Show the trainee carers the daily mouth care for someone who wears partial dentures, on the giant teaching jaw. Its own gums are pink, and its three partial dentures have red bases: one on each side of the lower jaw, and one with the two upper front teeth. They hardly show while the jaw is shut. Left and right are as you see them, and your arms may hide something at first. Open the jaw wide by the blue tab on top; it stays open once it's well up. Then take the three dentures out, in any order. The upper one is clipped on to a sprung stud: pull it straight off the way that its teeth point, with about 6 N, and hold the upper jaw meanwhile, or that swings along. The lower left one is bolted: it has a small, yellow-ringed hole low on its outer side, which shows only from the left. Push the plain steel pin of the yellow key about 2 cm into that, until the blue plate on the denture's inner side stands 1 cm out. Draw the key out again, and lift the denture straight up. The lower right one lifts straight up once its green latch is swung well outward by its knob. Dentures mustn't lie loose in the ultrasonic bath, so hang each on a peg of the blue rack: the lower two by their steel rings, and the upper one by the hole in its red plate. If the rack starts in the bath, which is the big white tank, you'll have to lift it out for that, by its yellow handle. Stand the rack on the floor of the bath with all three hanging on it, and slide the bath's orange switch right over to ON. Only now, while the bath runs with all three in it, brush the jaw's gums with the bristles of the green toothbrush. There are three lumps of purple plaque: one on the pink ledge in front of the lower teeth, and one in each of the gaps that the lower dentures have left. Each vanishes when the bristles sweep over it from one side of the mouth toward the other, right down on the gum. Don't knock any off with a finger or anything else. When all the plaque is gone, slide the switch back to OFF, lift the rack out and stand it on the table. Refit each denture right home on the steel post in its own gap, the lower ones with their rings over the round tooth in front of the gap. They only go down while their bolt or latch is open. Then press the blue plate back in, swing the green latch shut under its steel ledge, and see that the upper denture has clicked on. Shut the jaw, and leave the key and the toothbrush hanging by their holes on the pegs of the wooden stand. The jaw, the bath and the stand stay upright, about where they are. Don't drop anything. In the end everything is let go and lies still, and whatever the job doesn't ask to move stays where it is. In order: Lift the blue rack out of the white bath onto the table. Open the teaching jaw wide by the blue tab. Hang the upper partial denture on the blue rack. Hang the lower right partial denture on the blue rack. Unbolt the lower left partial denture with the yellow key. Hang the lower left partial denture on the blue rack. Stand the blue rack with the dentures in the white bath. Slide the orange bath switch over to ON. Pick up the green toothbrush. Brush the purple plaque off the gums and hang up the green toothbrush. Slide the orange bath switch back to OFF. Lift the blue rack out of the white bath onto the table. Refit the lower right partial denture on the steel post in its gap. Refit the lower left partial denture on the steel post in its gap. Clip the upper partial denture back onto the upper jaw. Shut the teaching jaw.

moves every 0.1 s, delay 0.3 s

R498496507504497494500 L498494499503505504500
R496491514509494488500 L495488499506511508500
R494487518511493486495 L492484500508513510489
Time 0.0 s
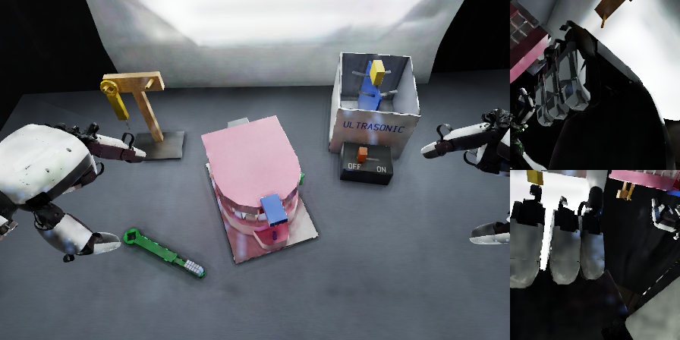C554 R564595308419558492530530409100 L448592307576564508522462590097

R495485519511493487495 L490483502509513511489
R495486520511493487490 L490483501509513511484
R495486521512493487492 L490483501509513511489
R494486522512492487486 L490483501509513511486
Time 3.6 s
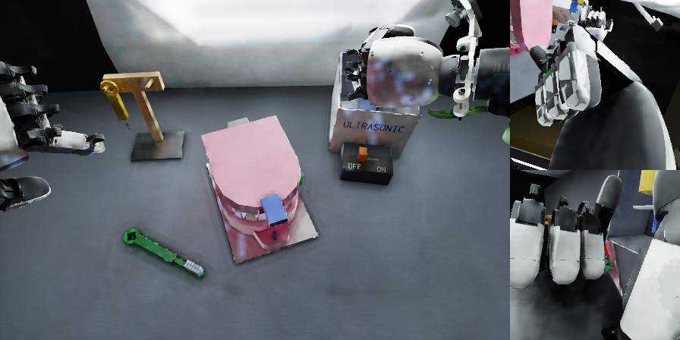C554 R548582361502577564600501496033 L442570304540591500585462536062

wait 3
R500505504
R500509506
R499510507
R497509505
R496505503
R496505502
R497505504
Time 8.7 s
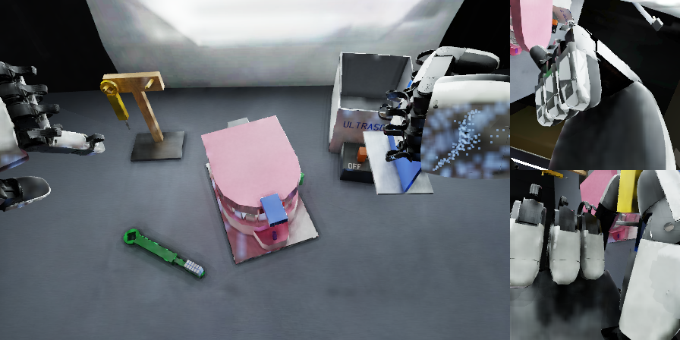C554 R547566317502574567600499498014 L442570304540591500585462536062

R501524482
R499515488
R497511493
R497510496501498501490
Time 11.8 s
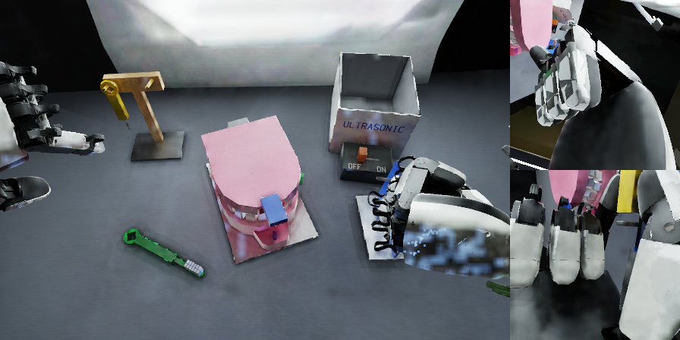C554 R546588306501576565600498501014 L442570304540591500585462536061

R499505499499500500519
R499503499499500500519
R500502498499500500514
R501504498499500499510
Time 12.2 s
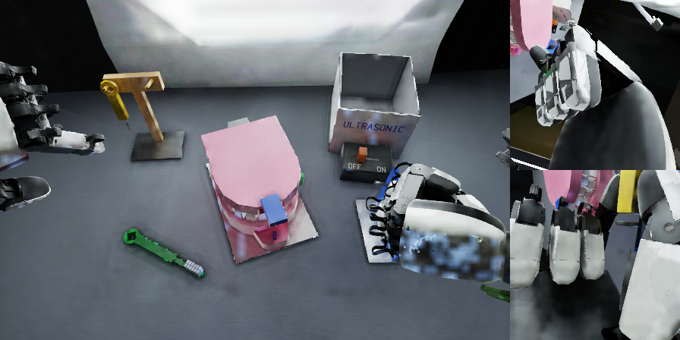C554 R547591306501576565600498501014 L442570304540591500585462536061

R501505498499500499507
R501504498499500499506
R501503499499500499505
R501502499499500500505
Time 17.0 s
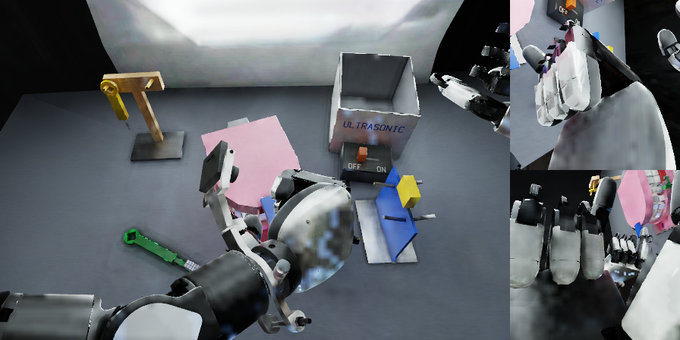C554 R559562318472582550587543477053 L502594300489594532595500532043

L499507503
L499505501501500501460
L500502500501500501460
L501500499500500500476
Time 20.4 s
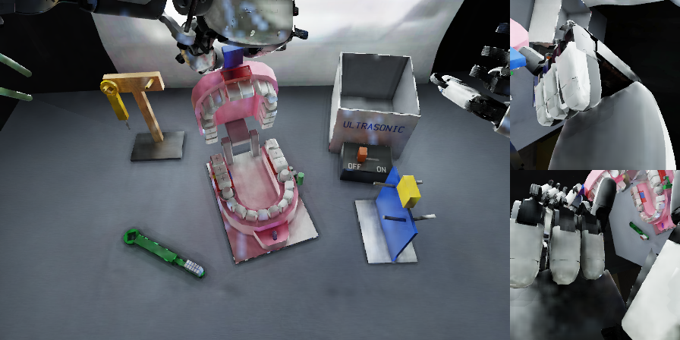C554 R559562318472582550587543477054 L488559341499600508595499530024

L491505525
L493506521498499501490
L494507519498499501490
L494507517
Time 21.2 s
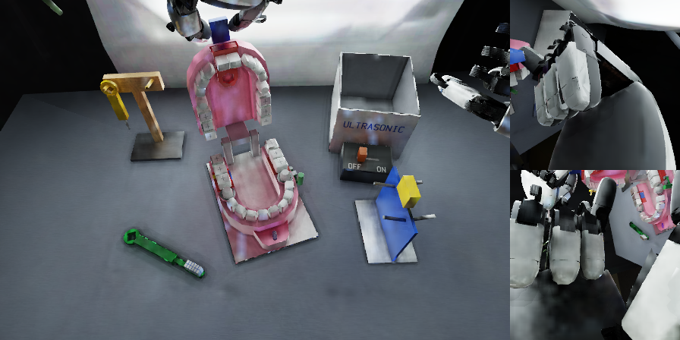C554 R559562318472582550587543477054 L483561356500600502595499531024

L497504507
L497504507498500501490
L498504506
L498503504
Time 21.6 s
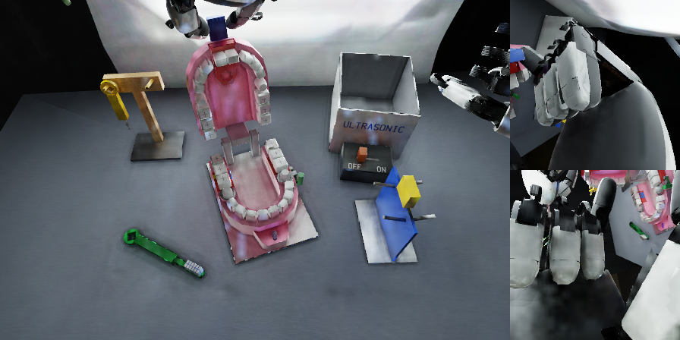C554 R559562318472582550587543477054 L482562359501600502595499531024

L499502501
hold
hold
hold
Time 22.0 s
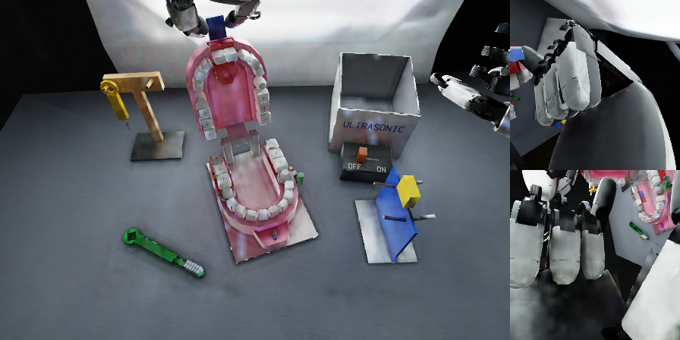C554 R559562318472582550587543477054 L482562361501600500595499532023

hold
R496500500496504505500
R492500500492508511500
R489500499491510515500
R486501498491510516500
R485502497490509516496
R484502497490508516500
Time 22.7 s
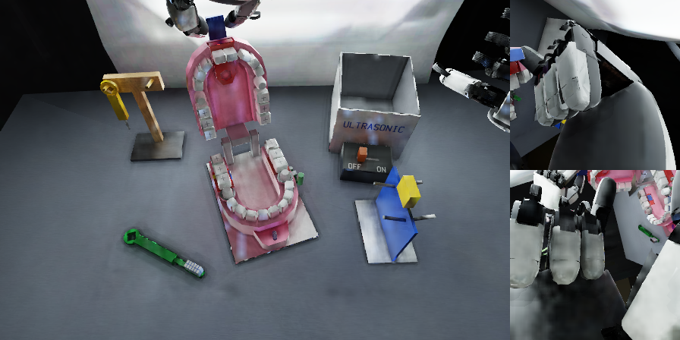C554 R558562319468582547579551465054 L482562361500600500595500532023

R484501497490508516500
R483501497490508517500
R483501498491508517500
R483502498491508517500
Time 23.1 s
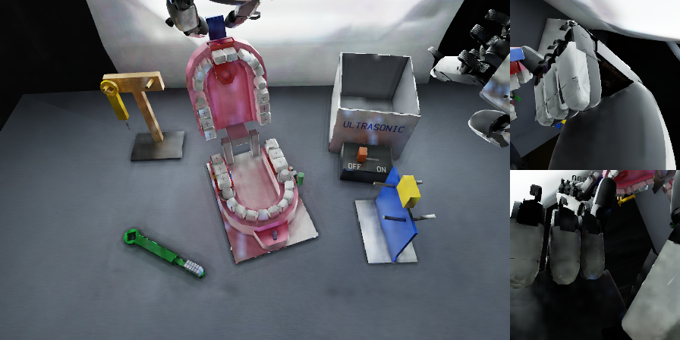C554 R555562319458580542563559450054 L482562361500600500595500532023

R482501498491507517500
R481500499491507517500
R481500500491507517500
R481501500491507518500
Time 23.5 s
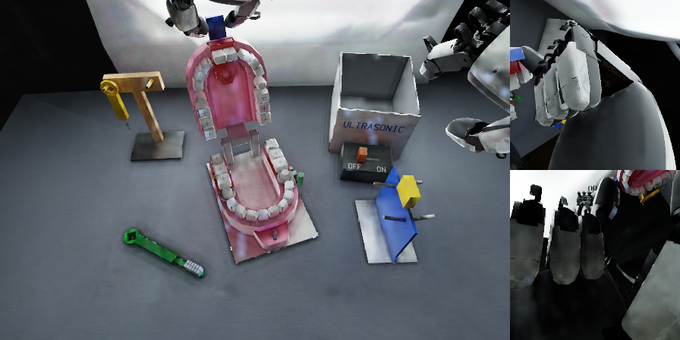C554 R550563319444574538540564434054 L482562361500600500595500532023

R481501500492507518495
R481500501492507517495
R481500501491507517494
R481500501491507518500
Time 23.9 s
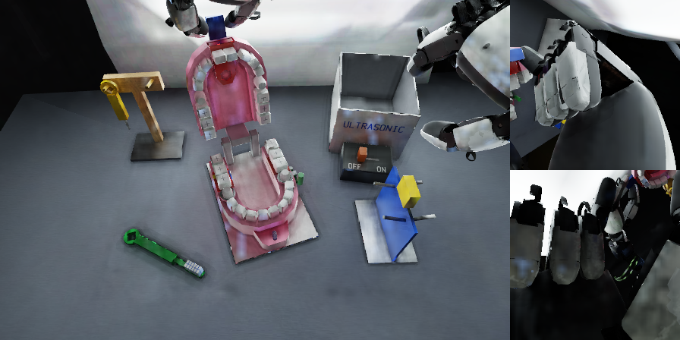C554 R545563320433564537516562423053 L482562361500600500595500532023

R480500502491507518500
R480500502491506517500
R480500502491506517495
R481501503491507518495
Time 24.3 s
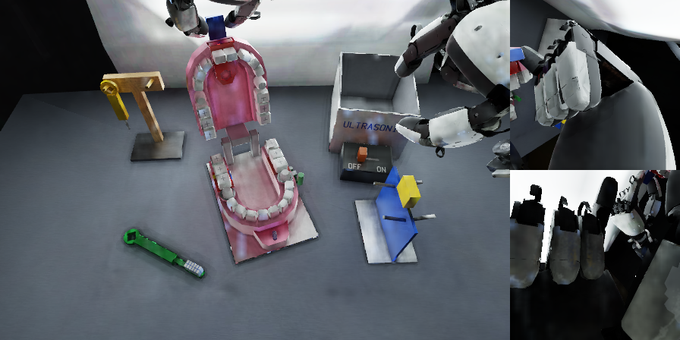C554 R541564321425554538496554416048 L482562361500600500595500532023

R480501503491506518495
R480501503491506517500
R481500505491506517500
R481500505491506517500
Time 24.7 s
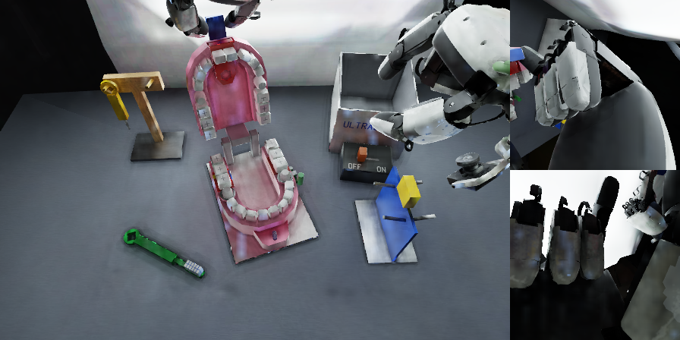C554 R534564322417539540474537411043 L482562361500600500595500532023

R481500505491506516495
R481500505490506517495
R481500505490506517495
R481501505491506516500
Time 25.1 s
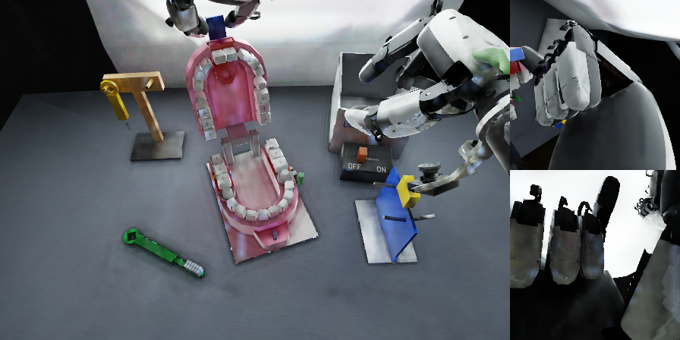C554 R528565324414525544459517410041 L482562361500600500595500532023

R481500506491506516500
R481501506490506517500
R481500506490506517495
R482500506490506516495
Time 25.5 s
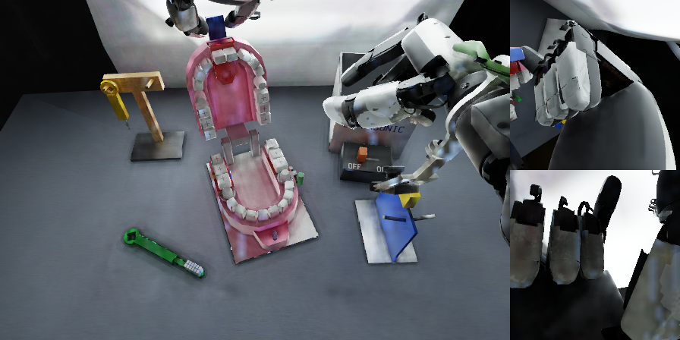C554 R523565326414513549450497413037 L482562361500600500595500532023

R482500506490507516495
R481500506491507516500
R481501506491506516500
R481501506490506516500
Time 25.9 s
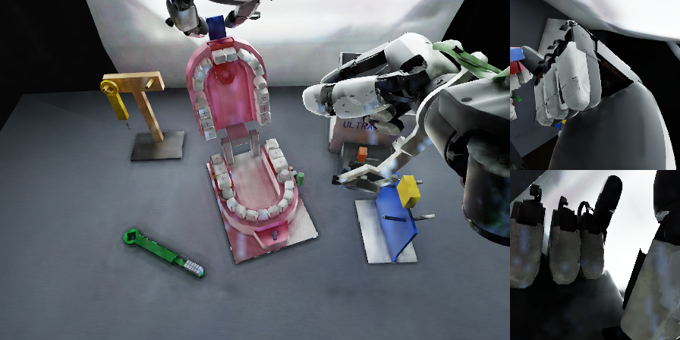C554 R517566328417502556446472421033 L482562361500600500595500532023

R482501507490506516500
R482500507490506516500
R482500507490506515500
R482500507490506515500
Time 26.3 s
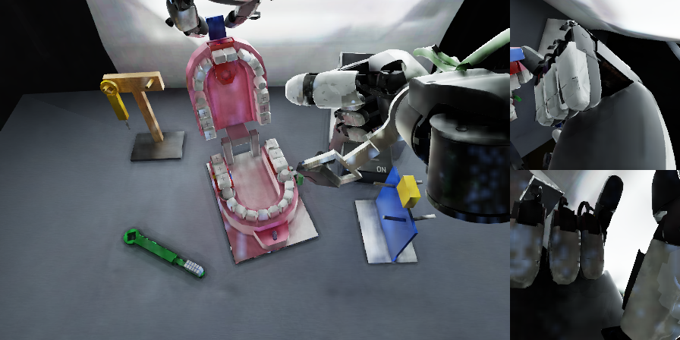C554 R511567331426492567446447434031 L482562361500600500595500532023

R481501508490507516500
R481501508490507516500
R481501508490506515500
R482501508490506516500
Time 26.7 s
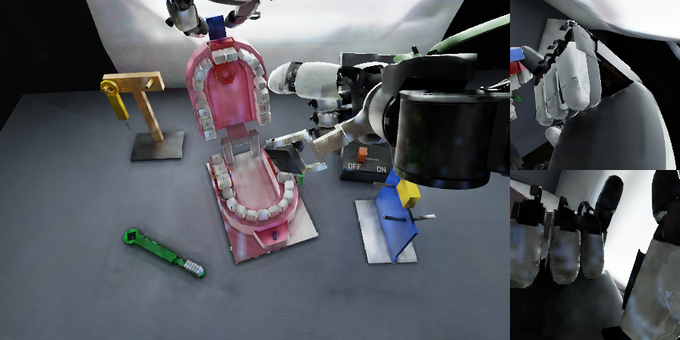C554 R507568334434488574452430447031 L482562361500600500595500532023

R482500508489507516500
R482501508489507515500
R481500509490507515500
R481500509490507516500
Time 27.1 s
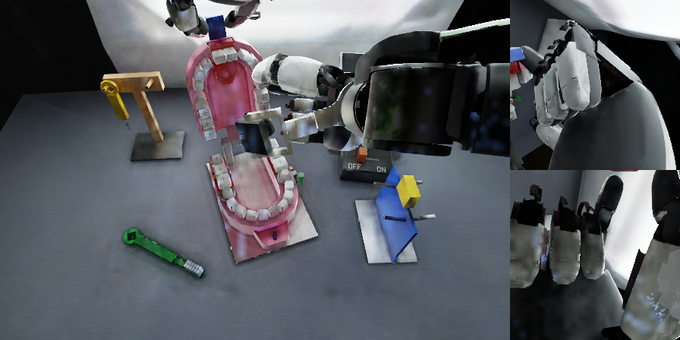C554 R500570337447488584466412466031 L482562361500600500595500532023

R482499509491507515500
R484499508493506512500
R486499506494504510500
R491498503496502506500
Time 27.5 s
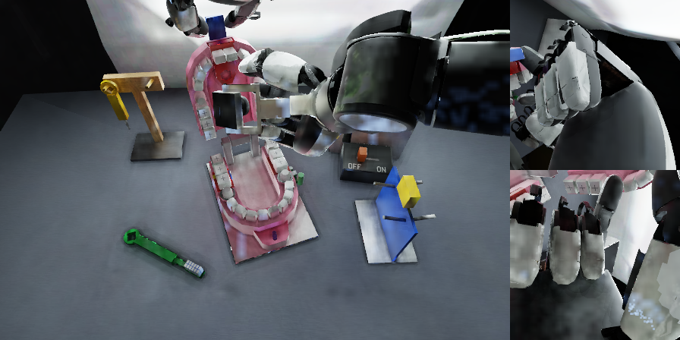C554 R495570341459491591482403483031 L482562361500600500595500531023

R493497504497502505500
R493497505497503506500
R492498505497503507500
R490498504496503507500
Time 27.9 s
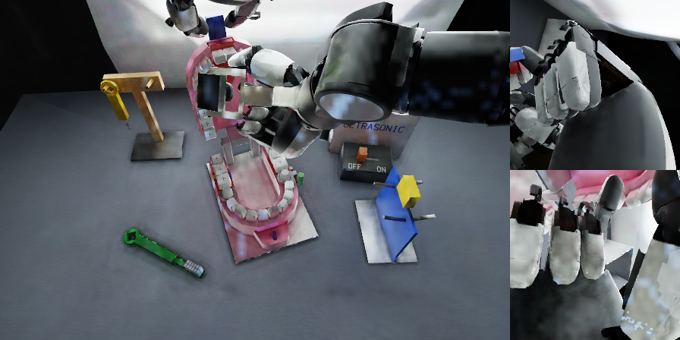C554 R492571343464494593491401490031 L482562361500600500595500531023

R491498504496503507500
R494497503498502504500
R496497501
R498497501
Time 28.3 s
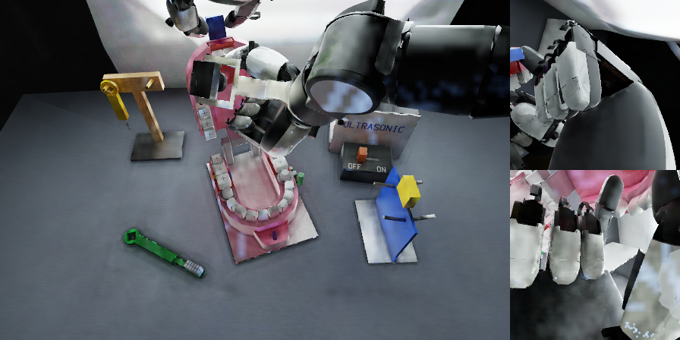C554 R490571344469497595498400496031 L482562361500600500595500531023

R498497500
R499497501
R498497500
R499498500
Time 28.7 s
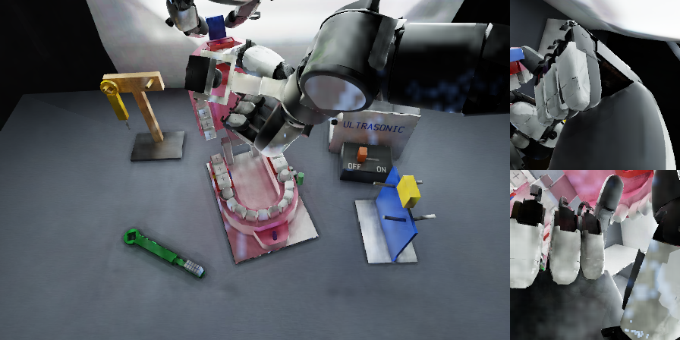C554 R489571345470497595500400497031 L482562361500600500595500531023

hold
hold
hold
R497499505501499501500
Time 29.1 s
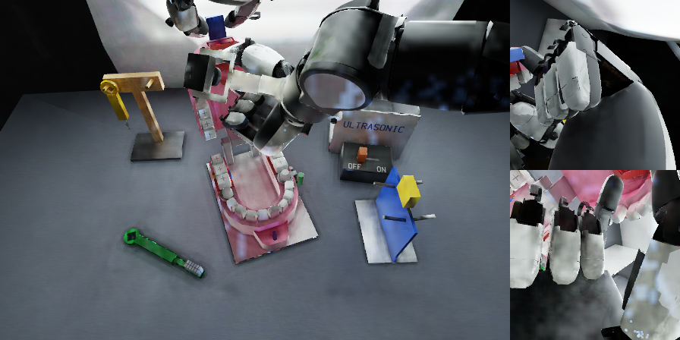C554 R489570345470497595500400497031 L482562361500600500595500531023

R495498510
R494497511
R495498509
R495499505
R497499505
R497499506
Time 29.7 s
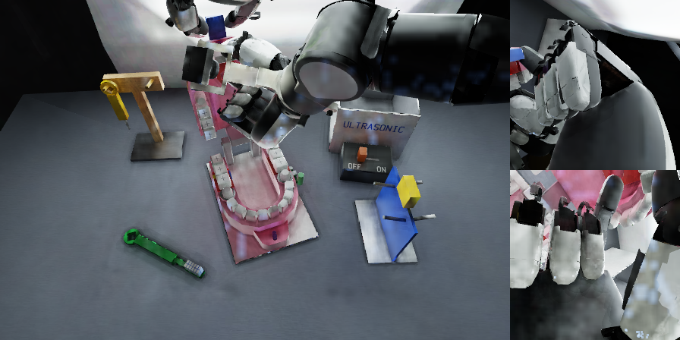C554 R487569348469496595501400496031 L482562361500600500595500531023

R497499508
R497500508
R497500505
R498500502500500501471
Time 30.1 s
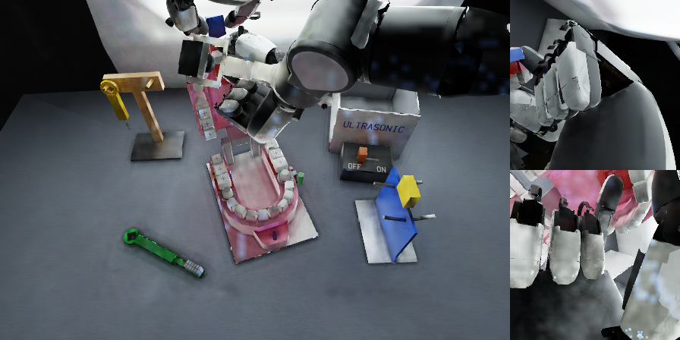C554 R486569350469496595501400496031 L482562361500600500595500531023

R499500500500500501471
R500500500500500500485
R500501500500500500492
R500501500500500500492
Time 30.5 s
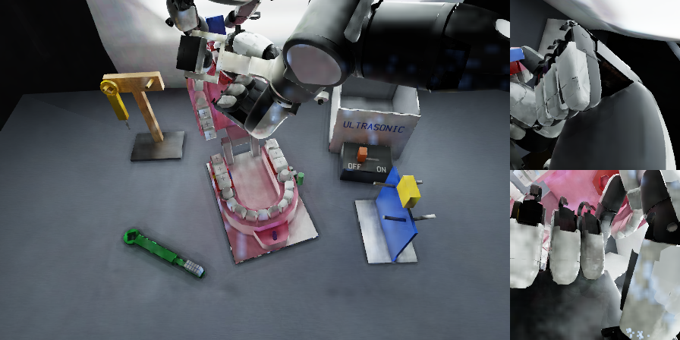C554 R485569352470495595502400496012 L482562361500600500595500532023

R500501500500500500492
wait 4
R501500496
R502499493
R503498490
R502498489
R503497487
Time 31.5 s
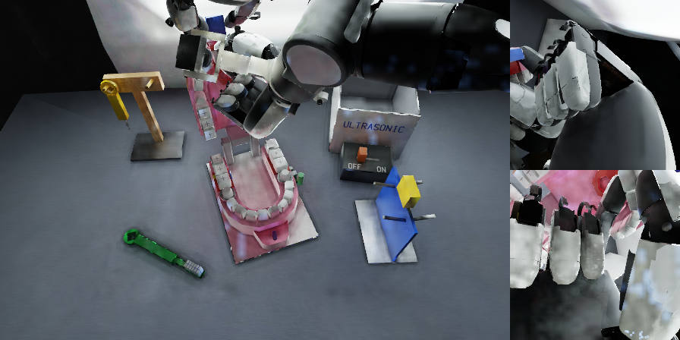C554 R486569351470495595502400495012 L482562361500600500595500532023

R504497487
R504498489
R504498492
R504498493
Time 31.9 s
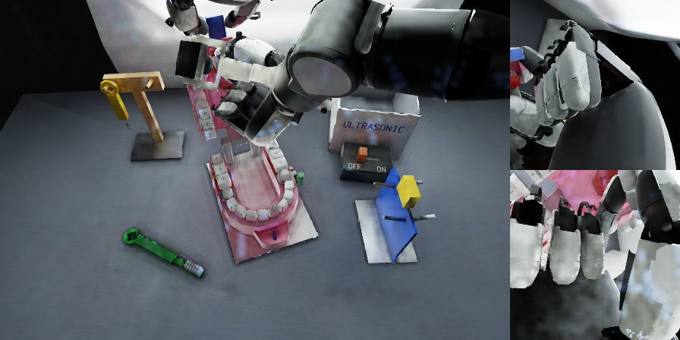C554 R486568346470496595502400496012 L482562361500600500595500532023

R504498492
R504498492
R504498492
R504498494
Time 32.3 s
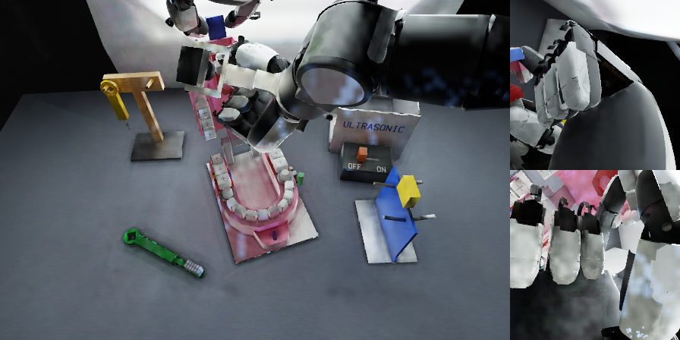C554 R487568343469495595503400496012 L482562361500600500595500532023

R503498497
R502499500
hold
hold
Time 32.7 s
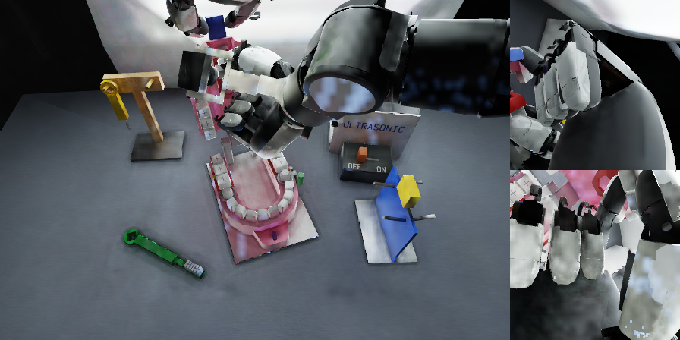C554 R488567341469495595503400496012 L482562361500600500595500532023

hold
L500500500500500500518
L500500500500500500518
L500500500500500500514
L500496503502499499509
L501494504502499498506
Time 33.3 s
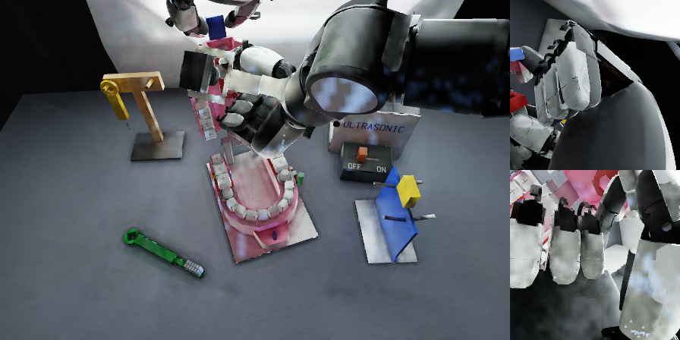C554 R488567341469495595502400496012 L482564360499600499595501531027

L500495503501499499505
L500497502501499499505
L501498501
hold
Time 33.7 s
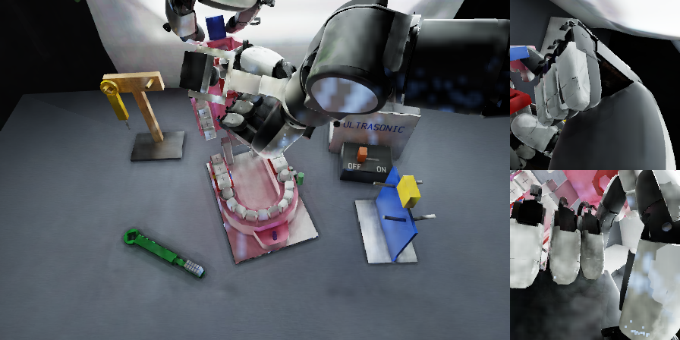C554 R488567341469495595502400496012 L482564360499600499595501531032

hold
hold
hold
R509499494504495494492 L499485499
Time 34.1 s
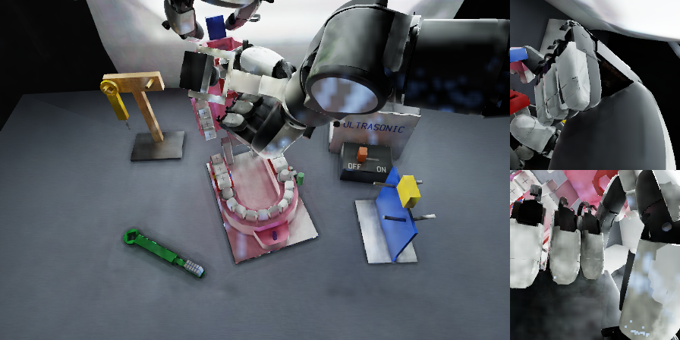C554 R488567341469495595502400496012 L481563361500600500595500532032

R518499488507491489492 L497470497500499499500
R518500492505495492492 L498474499
R518501496504496493492 L490483490502497496500
R516501494506494492492 L482488479501493494500
R517500492507494492492 L474483475503491492500
R512501495504497495492 L478488485503494495500
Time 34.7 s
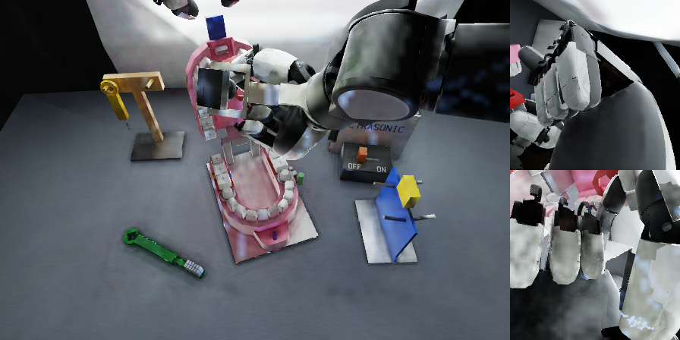C554 R493567338459492591491401487012 L481554359503600500594497534033

R513501495505496494492 L478491483504492496508
R516501493508493491492 L478490477505489495508
R516501493507494492492 L480489476506490496507
R519501494508494491492 L475494476507488496509
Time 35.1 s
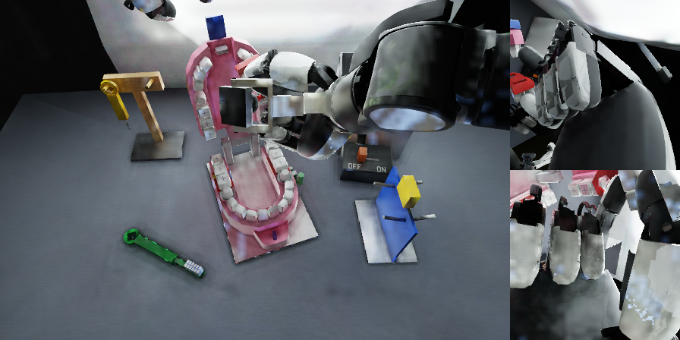C554 R498567336452489587483404478012 L473549352511599504589488544034

R520500493510492489492 L472499473508486495509
R515501494507495492492 L478501479506489497507
R515501496507496494492 L478507479505490498510
R515501494509494492492 L478510476507489496509
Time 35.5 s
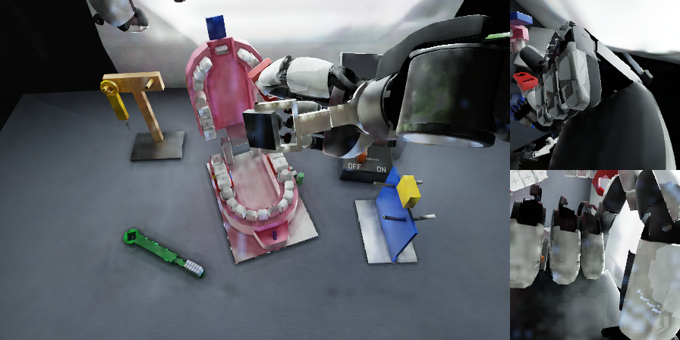C554 R503567332441485579474411464012 L467546342518597515579476557039

R514501493508494492492 L477512474506490497508
R516501494507496492492 L475514473505493498510
R515501494508495492492 L477515473505496499509
R515502494508494491492 L478520469502496496508
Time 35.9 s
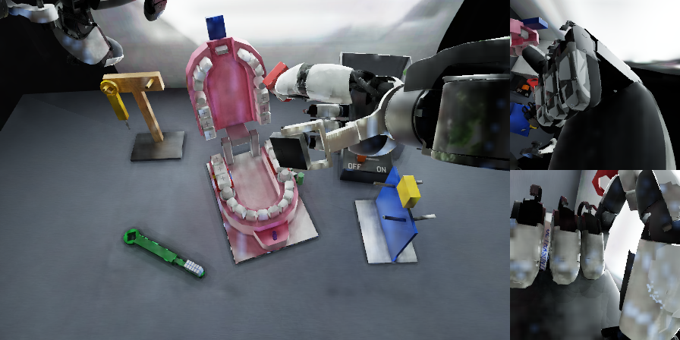C554 R509567330434483573468418452012 L460550333521595523569468565044

R511502496505497494492 L484513479502498497506
R511501497505497495492 L482510482503504503509
R512501495507495493492 L483514478502507502508
R515501494508495492492 L478520473500508504507
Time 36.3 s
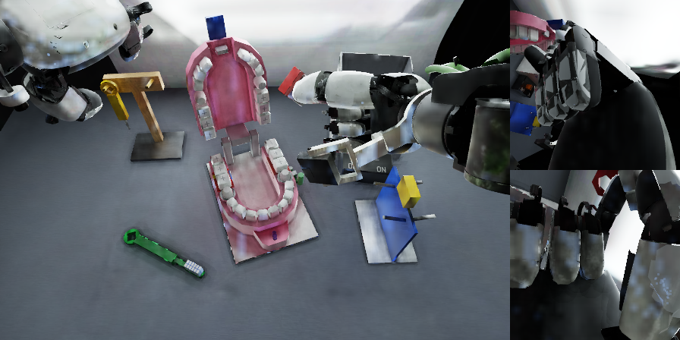C554 R514567329428483567463427442012 L453557323525593527563463568049

R512502496505497494492 L485512482499504501506
R514502494507496492492 L487511483497509501505
R517502492511493489492 L488515478494515499505
R523504490512492486492 L482518479493518501500
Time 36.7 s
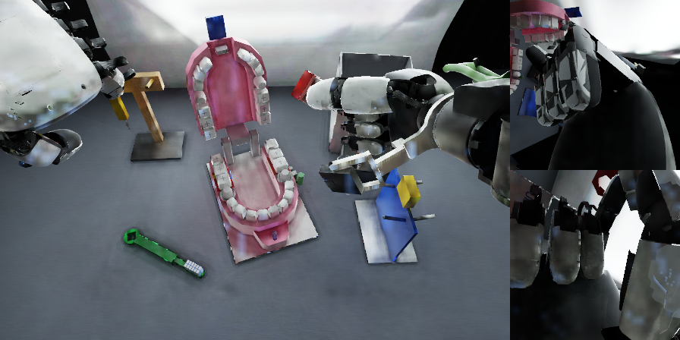C554 R517567327423483562461435434012 L449562316526593525569464562053

R526504491512493485492 L482513485494518498500
R526503491512493485492 L486509492496518496500
R526504491512492486492 L490509494495519494500
R527505491511492485492 L495507498498512496500
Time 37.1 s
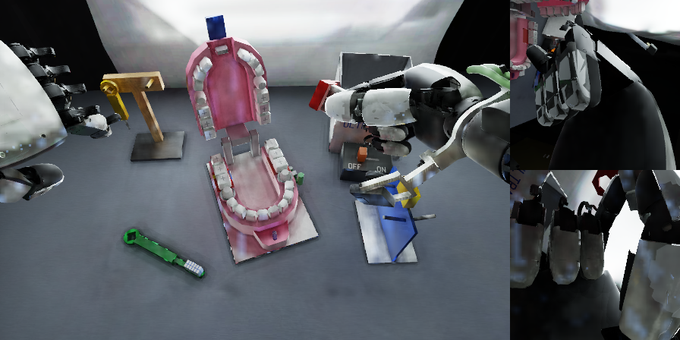C554 R524568323414488550460455420012 L444567306533594510581466548054

R528506491511492484492 L498505500500504499500
R527505492511493485492 L502503499
R527507492511492484492 L501502499
R527507493511492484492
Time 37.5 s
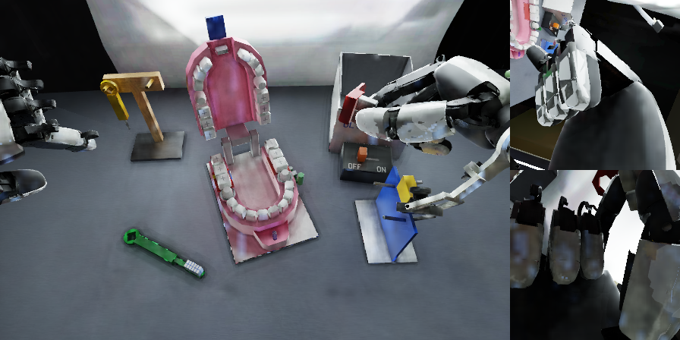C554 R533569320408498538463477410012 L440569305539592501586464536054

R528507494511492484492
R527506496511491484492
R527506498511491484492
R526507499511491484492
